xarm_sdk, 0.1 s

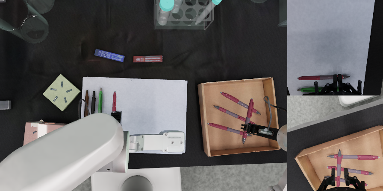R 371 -326 55, 0 0 -100, 30 96 0, 19. L 400 35 40, 0 0 -100, -99 12 0, 3. Camera 463 -31 594, 4 -2 -100, -7 -100 2
right.set_servo_cartesian([371.2, -326.2, 54.6, -179.9, 0.0, 162.8])
right.set_gripper_position(235)
left.set_servo_cartesian([399.8, 34.7, 39.9, -179.8, 0.3, -96.8])
left.set_gripper_position(31)

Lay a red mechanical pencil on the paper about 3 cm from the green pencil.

right.set_servo_cartesian([371.0, -327.2, 54.8, -179.9, 0.0, 162.8])
right.set_gripper_position(242)
left.set_servo_cartesian([399.8, 34.6, 39.5, -179.6, 0.3, -96.9])
left.set_gripper_position(0)
